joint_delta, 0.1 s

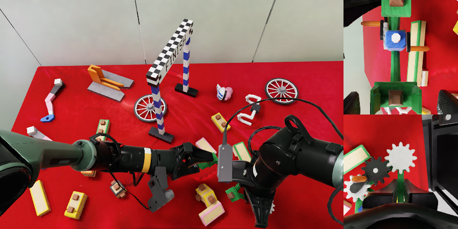R joints 42 82 -40 5 56 -43, 141 -168 103, -13 2 -99, -98 17 13, 9. L joints -36 111 -41 64 -53 64, 219 -56 126, 11 -92 -39, -5 38 -92, 66. Camera 13 -3 693, 52 3 -85, -1 -100 -4

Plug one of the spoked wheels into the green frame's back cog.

R500500501500500500491 L483517476480516509499
